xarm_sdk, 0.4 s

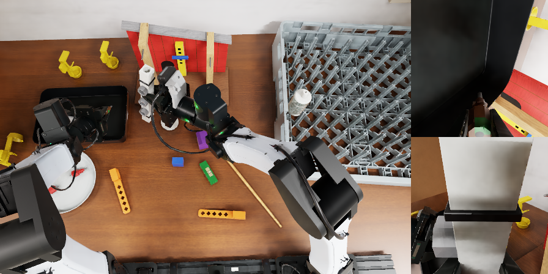R 429 155 190, 50 86 -8, 85 -51 -14, 24. L 442 308 67, 75 -26 -60, 64 8 77, 17. Camera 70 27 792, 36 -1 -93, -4 -100 0
right.set_servo_cartesian([428.9, 154.9, 189.9, -119.8, -80.5, -0.7])
right.set_gripper_position(217)
left.set_servo_cartesian([442.1, 308.2, 67.5, 128.2, 12.8, 81.0])
left.set_gripper_position(154)

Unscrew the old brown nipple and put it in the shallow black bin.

right.set_gripper_position(105)
left.set_servo_cartesian([441.6, 318.9, 57.0, 129.8, 12.1, 83.3])
left.set_gripper_position(27)
